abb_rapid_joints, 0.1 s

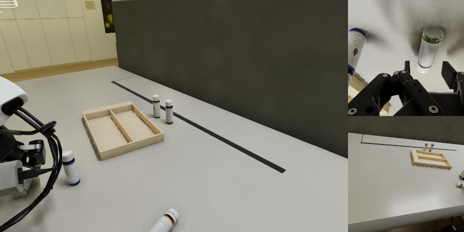R joints -91 45 48 -159 -34 179 -81, 364 -38 38, 24 47 -85, -91 42 -2, 50. Camera 385 -513 334, 57 69 -44, 77 -64 -1
MoveAbsJ [-90.8,44.8,47.6,-159.2,-33.7,178.7,-81.3], vmax, fine, tool0;
g_MoveTo 49.6;

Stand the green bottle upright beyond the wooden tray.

MoveAbsJ [-73.3,27.9,44.3,-161.5,-29.7,179.4,-68.2], vmax, fine, tool0;
g_MoveTo 49.7;
